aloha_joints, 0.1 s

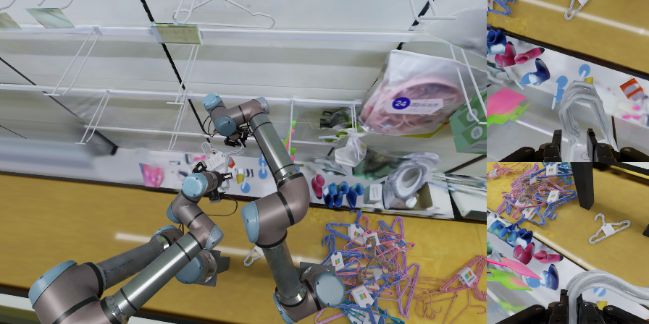R joints 119 -45 46 -72 -104 1, 581 132 860, -15 -36 -92, -53 82 -23, 10. L joints 53 -119 137 -132 -81 -52, 395 195 894, 42 -12 -90, -24 94 -24, 30. Camera 81 -13 1883, 37 12 -92, 12 -99 -8
[0.923, -2.079, 2.398, -2.305, -1.415, -0.902, 0.34, 2.083, -0.783, 0.799, -1.257, -1.808, 0.025, 0.11]

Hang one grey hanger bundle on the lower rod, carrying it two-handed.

[0.908, -2.134, 2.368, -2.220, -1.409, -0.916, 0.34, 2.083, -0.783, 0.799, -1.257, -1.808, 0.025, 0.00]
